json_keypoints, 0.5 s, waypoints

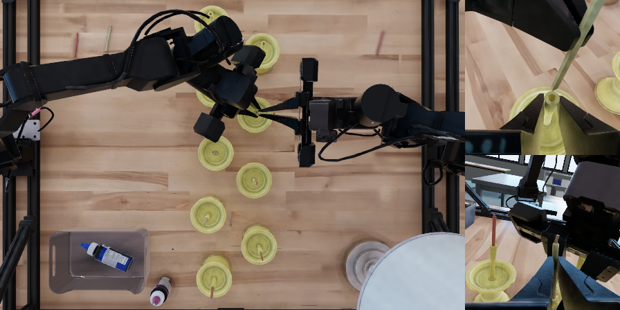R 71 -62 170, 2 99 -11, 99 0 17, 3. L 81 -45 115, -40 -68 -61, -87 48 3, 9. Camera -7 -5 852, 0 0 -100, 0 -100 0
{"right": {"points": [69.5, -181.5, 183.0, 60.1, -62.2, 168.4, 82.7, -62.2, 172.3]}, "left": {"points": [129.2, 36.7, 187.9, 68.5, -38.3, 115.1, 94.2, -52.6, 114.3]}}

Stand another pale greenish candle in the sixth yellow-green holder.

{"right": {"points": [71.7, -181.1, 168.6, 64.4, -61.3, 159.0, 84.0, -61.4, 163.2]}, "left": {"points": [129.2, 36.7, 187.9, 71.3, -39.9, 115.0, 91.4, -51.0, 114.4]}}
